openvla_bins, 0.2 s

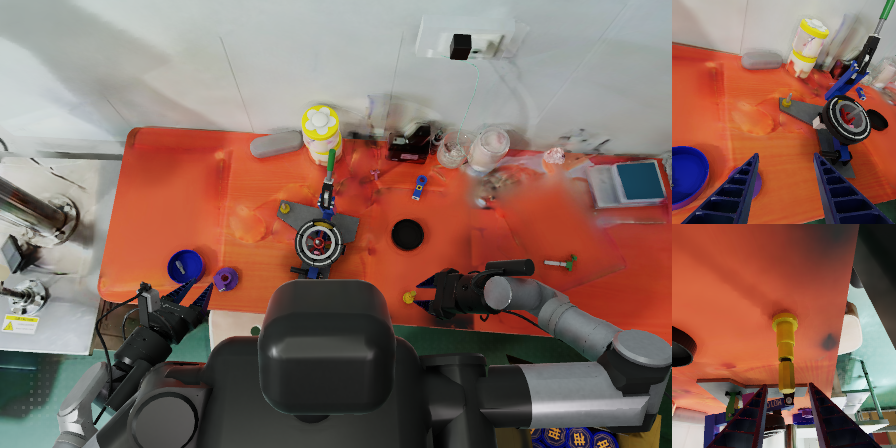R 210 179 1151, -50 14 86, -24 92 -30, 37. L -308 137 1037, 41 -69 60, 89 17 -42, 49. Camera 1244, 0 -31 -95

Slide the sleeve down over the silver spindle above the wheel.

126 128 131 128 127 127 89 128 128 128 128 128 128 125
